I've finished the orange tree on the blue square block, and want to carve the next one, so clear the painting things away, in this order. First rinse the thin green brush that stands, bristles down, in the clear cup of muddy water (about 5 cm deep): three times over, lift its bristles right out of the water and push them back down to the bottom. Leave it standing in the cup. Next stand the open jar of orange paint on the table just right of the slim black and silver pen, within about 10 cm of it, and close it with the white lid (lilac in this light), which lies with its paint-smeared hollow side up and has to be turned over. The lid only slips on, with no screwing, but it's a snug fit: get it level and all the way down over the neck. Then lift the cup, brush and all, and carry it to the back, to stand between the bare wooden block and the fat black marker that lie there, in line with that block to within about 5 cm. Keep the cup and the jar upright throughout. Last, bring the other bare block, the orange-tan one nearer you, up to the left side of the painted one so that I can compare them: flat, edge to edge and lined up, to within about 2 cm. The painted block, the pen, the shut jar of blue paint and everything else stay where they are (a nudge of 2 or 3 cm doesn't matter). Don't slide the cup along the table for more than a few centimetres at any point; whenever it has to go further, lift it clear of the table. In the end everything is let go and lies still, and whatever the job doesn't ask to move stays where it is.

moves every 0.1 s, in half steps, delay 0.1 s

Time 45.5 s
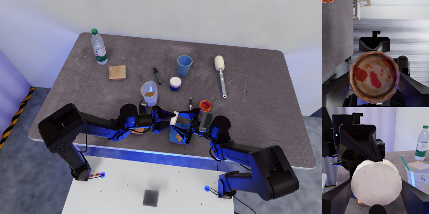C558 R517677345406501535535501594064 L519676344599501510501400502066

L500500500500500500511
hold
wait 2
R522500496498500498490 L478502496504502502500
R542502493498502496490 L457502491508506505500
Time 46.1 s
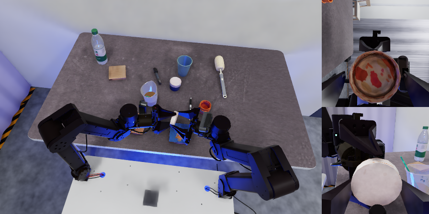C558 R517676345407501536536500593064 L519676344599501510501400502079

R554512498491500485490 L446502496519512511500
R559522510484500475490 L446506496525518514500
R556528522477500466490 L452512496529522518500
R550532526475502462490 L456512497534524520500
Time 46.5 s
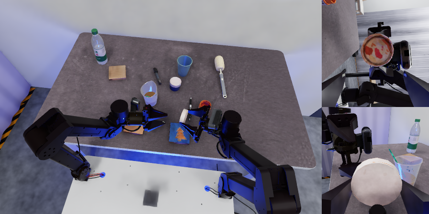C558 R528676348408512538539500592064 L509676343600507502507401490079

R546534527475502462490 L460510499536526521500
R548534526477502460490 L460510499534526522500
R550532528477502460490 L458512497534526520500
R550528528477502460490 L456512497534526520500
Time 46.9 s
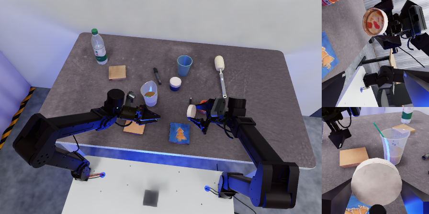C558 R536680355415536538541502591064 L502676343598518491515405471079

R550528528477502462490 L456512497534526520500
R550526528479504461490 L456514495534526520500
R550524528479504461490 L456518495534526520500
R550522530477504462490 L454518497536528519500
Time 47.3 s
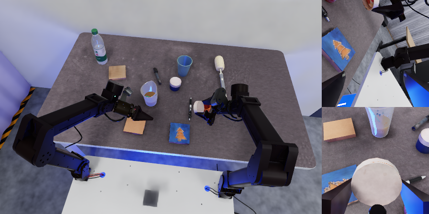C558 R547685364431564533545502590064 L494678344592534480519417447079

R552522530477504462490 L454522501536526519500
R552522528477504462490 L452524504536526519500
R550520528477504462490 L452526506534526520500
R550520528477504462490 L452528508534526520500
